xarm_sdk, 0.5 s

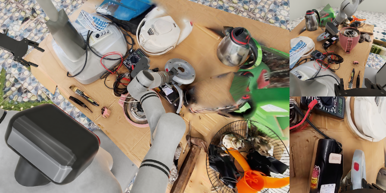R 502 -82 84, 56 -16 -81, 81 -10 58, 30. L 199 361 285, 24 -66 -71, -94 -34 0, 59. Camera 158 -155 960, 20 14 -97, 57 -83 0
right.set_servo_cartesian([501.7, -82.4, 83.9, 144.3, 4.2, 79.9])
right.set_gripper_position(396)
left.set_servo_cartesian([199.0, 361.3, 284.7, 179.8, -44.9, -70.0])
left.set_gripper_position(781)

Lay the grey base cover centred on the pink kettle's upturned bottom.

right.set_servo_cartesian([501.8, -82.6, 96.6, 144.3, 4.2, 80.0])
right.set_gripper_position(0)
left.set_servo_cartesian([199.0, 361.2, 284.7, 179.8, -44.9, -70.0])
left.set_gripper_position(785)
